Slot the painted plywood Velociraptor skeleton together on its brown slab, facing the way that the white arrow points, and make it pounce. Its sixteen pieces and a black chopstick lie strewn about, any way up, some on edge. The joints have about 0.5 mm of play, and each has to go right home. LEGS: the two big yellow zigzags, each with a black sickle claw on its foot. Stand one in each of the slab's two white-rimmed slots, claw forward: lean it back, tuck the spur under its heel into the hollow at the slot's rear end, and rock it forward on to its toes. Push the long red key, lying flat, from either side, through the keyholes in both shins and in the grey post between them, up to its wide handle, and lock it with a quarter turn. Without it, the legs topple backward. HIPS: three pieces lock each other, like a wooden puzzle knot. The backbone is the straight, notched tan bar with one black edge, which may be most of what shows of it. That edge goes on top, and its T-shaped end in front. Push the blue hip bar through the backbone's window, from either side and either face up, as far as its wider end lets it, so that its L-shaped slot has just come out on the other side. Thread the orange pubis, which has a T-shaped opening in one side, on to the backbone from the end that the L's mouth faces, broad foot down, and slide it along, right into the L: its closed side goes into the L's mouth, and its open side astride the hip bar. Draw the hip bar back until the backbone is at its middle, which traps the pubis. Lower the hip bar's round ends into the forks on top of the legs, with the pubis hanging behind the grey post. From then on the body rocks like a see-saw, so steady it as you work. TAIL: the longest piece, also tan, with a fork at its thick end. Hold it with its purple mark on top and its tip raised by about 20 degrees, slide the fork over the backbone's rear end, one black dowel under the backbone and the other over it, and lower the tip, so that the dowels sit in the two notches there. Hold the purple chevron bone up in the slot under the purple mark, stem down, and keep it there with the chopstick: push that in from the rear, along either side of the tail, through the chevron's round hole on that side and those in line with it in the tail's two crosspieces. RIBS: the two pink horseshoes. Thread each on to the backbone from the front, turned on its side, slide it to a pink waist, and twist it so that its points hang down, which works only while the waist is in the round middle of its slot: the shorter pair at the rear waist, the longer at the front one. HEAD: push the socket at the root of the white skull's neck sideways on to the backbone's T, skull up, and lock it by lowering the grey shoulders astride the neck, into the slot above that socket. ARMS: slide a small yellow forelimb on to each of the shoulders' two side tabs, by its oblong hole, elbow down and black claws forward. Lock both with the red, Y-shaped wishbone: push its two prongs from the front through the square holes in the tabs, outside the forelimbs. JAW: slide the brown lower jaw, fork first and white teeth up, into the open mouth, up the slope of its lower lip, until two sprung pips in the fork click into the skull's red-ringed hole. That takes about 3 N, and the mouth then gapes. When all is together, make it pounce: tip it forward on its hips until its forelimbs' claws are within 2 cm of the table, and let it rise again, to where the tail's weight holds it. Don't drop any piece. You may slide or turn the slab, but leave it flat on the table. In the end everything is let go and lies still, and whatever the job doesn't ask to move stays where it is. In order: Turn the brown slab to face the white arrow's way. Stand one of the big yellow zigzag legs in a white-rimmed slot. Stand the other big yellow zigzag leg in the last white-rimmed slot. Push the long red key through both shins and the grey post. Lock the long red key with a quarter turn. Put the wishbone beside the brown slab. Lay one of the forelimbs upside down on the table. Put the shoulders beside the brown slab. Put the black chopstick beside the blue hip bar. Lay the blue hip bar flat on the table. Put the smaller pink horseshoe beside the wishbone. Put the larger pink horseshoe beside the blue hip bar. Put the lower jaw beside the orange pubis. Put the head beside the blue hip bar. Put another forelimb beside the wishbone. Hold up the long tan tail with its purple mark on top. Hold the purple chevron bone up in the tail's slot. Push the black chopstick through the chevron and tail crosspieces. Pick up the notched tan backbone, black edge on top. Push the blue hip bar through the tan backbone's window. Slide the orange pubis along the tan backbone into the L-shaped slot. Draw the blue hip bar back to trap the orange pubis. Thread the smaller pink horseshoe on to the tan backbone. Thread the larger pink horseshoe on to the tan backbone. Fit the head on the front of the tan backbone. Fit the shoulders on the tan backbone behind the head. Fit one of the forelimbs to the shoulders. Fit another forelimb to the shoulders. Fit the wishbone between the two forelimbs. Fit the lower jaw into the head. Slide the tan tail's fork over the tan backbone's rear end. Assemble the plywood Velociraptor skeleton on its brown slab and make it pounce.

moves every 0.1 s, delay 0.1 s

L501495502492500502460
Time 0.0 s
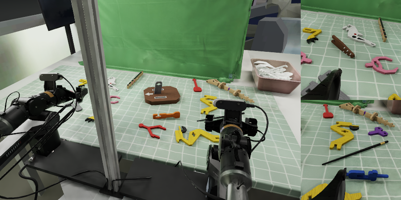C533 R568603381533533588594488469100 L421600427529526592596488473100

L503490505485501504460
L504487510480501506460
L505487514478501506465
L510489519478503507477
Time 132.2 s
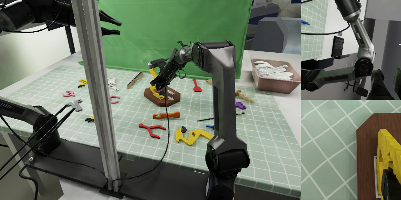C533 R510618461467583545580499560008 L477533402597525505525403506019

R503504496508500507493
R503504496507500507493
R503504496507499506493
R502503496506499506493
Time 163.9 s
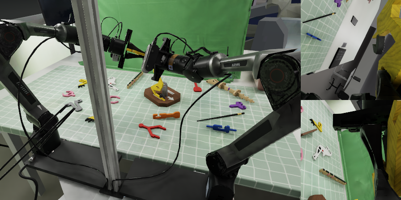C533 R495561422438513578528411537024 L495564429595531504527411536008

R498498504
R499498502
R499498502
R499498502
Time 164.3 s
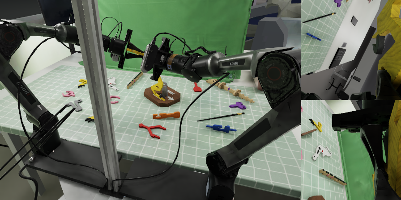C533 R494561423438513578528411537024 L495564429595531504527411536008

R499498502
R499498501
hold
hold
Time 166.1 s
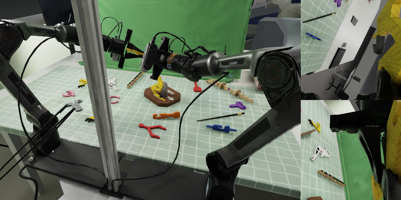C533 R494560423438512578528411536008 L495564429595531504527411536009

L500500500500500500510
hold
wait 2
L493498500
L487496499
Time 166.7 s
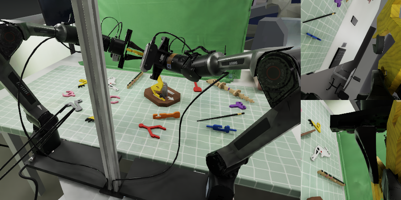C533 R494560423438512578528411536008 L495564429595531504527411536019

L484495498
L487495497
L489495496
L490496497
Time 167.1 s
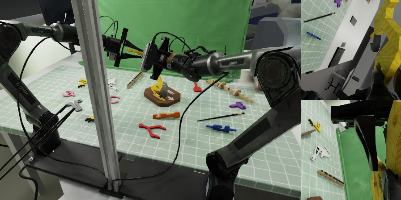C533 R494560423438512578528411536008 L491563430595530504527411537019

L489496497
L489496497
L489496496
L490497496
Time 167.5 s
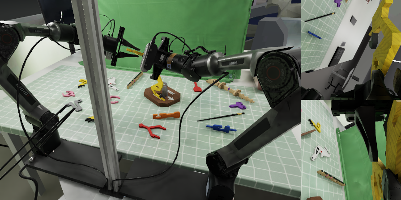C533 R494560423438512578528411536008 L488562430595530504527411537019

L492497497
L495498497
L497499497
L498499497
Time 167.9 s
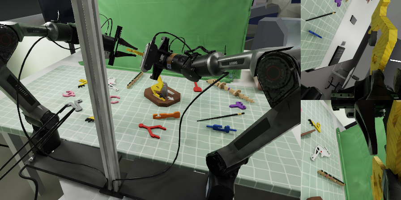C533 R494560423438512578528411536008 L486561430595530504527411537019

L498499498
L498499498
L499499498
hold
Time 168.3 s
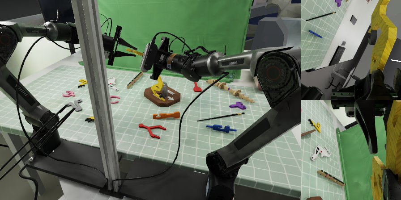C533 R494560423438512578528411536008 L486561429595530504527411537019

hold
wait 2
R507486512499505506494
R513471523499510512494
R519461530497513518494
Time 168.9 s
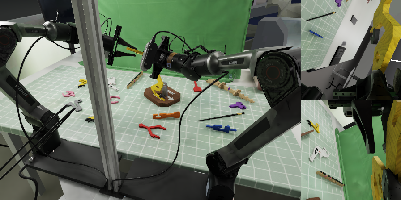C533 R494558424439510579531412535008 L486561429595531504527411536019

R524459532496515520494
R525461531495514520494
R524462529494513521494
R524467531493513520494
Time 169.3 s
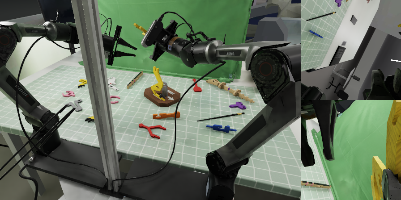C533 R501544434450500587553421531008 L486561429595531504527411536019

R524472533491512520494
R523487537487512516494
R522500540484511512494
R517508531486508508494
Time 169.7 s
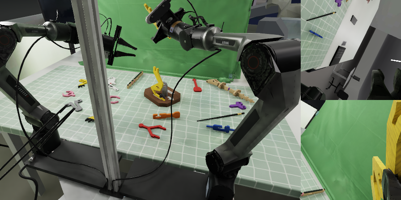C533 R508534445462499593571436529008 L486561429595531504527411536019

R517516530485508506494
R517520531484509504494
R516519529486508502494
R518524528485508501494
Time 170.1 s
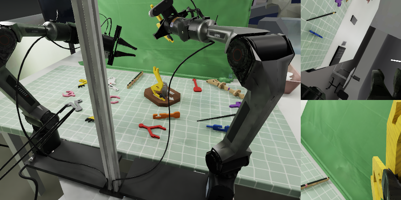C533 R512539456471513595578446531008 L486561429595531504527411536019

R519527527485508500494
R518525524486508500494
R517529523485507500494
R517532522483507500494
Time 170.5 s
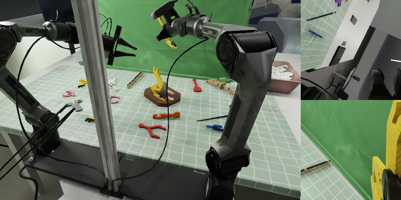C533 R517548465478528594581452533008 L486561429595531504527411536019

R516530519485506500494
R514534517483504500494
R513536517482503500494
R511532514485502500494
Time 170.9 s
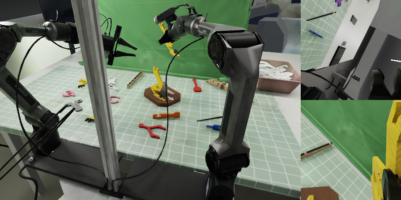C533 R521558472484544588583458536008 L486561429595531504527411536019

R509535511483501501494
R508537511482500502494
R506531508485500502494
R504534506483498503494
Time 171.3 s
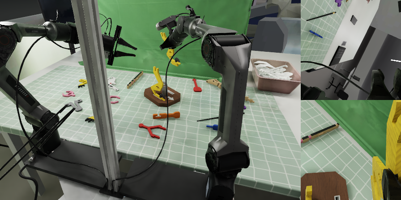C533 R524570476484559579584466542008 L486561429595531504527411536019

R503537505482497503494
R503528503485497503494
R501531500484496504494
R500530499484495505494
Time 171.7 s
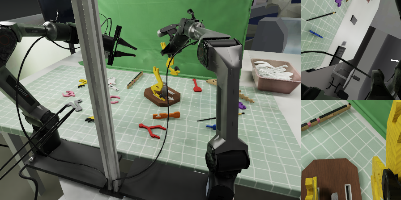C533 R524582478480572567584477550008 L486561429595531504527411536019

R500524498487496505494
R499523496487496505494
R498520496489495505494
R498517496490495505494
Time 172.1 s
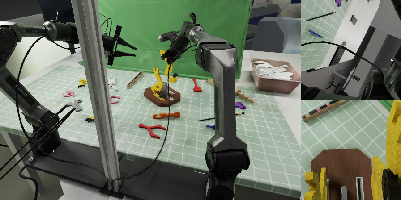C533 R523591478473579555582489556008 L486561429595531504527411536019

R499515496491496505494
R500510496493497503494
R501507496496498502494
R501506497
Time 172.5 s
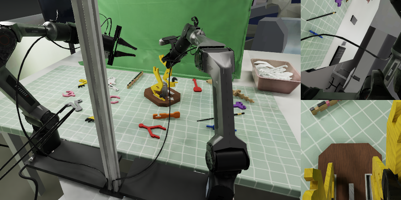C533 R522596478468582546580498559008 L486561429595531504527411536019

R502507498
R502510498
R503511498
R503507499
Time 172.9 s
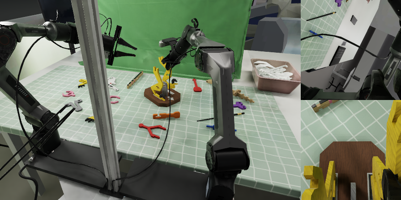C533 R522598477467583545580499561008 L486561429595531504527411536019

R503503499
R503500499
R502501499
R503501499
R503500499
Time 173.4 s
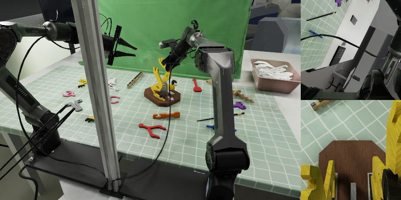C533 R522600477467583545580499561008 L486561429595531504527411536019

R502500499
hold
hold
R500498500
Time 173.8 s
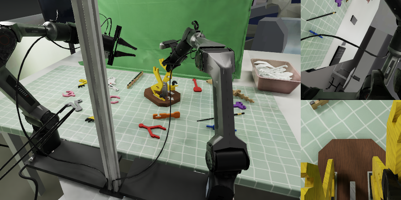C533 R523601477467583545580500560008 L486561429595531504527411536019

R500498500
R500498500
R500498500
R500498500
R500498500
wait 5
R502500501497500504494
R504501503495500508494
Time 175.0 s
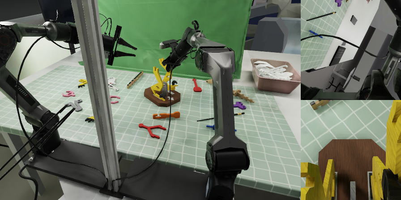C533 R523600477466583545580500560008 L486561429595531504527411536019

R504502503494500508494
R502508501495499505494
R499511499496499502494
R498512498497499501494
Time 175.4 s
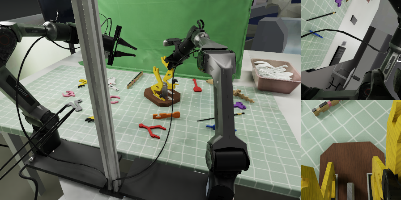C533 R524599478461581543580507559008 L486561429595531504527411536019

R498512498497499500494
R498511498
R499511499
R499510499
R499510499
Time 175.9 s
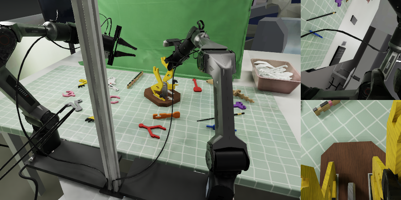C533 R524599478461581543580508559008 L486561429595531504527411536019

R499510499
R499509499
R499507499
R499504498
